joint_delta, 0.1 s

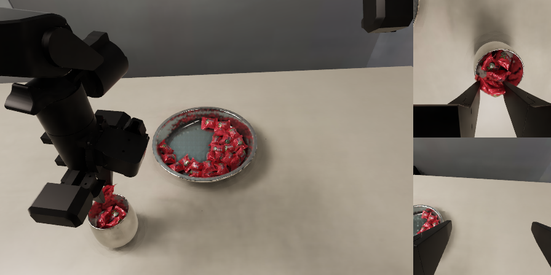R joints -1 70 77 -46 -1 0, 351 -286 309, 78 0 -63, -1 -100 -1, 86. L joints -24 95 74 -69 0 80, 265 160 110, 0 0 -100, -97 25 0, 22. Camera 0 16 464, 71 -6 -70, -11 -99 -3

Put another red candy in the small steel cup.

L501504481523500502495
